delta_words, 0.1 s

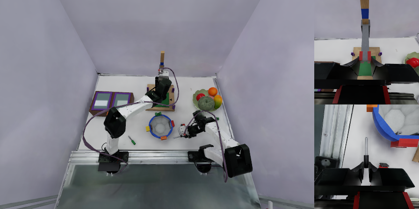R 211 913 272, -64 76 -10, -25 -9 96, 16. L 43 721 589, 3 28 96, 100 0 -3, 34. Camera 973, 1 87 50, 100 -2 0

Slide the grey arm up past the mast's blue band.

R up 61 away 21 tipaway 8 cw 1 tipleft 1 close 16 L left 3 up 48 near 1 tipnear 1 tipleft 1 close 11
